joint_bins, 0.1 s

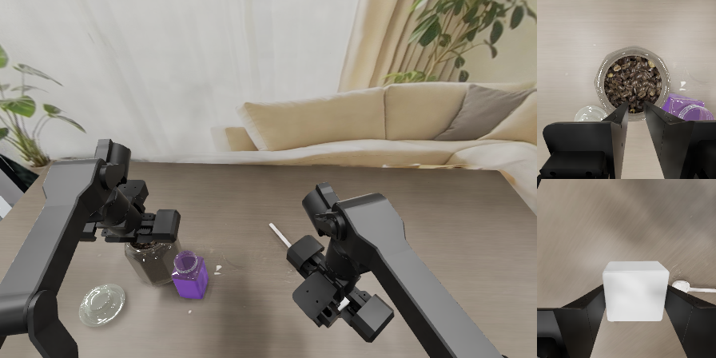R joints 21 110 107 -87 0 -111, 334 -92 160, 0 0 -100, 74 67 0, 54. L joints 10 119 119 -76 2 7, 444 295 162, 25 1 -97, 4 -100 0, 18. Camera 106 17 686, 72 2 -70, 5 -100 2

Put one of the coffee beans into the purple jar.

128 128 128 128 128 128 37 131 128 125 131 135 149 43
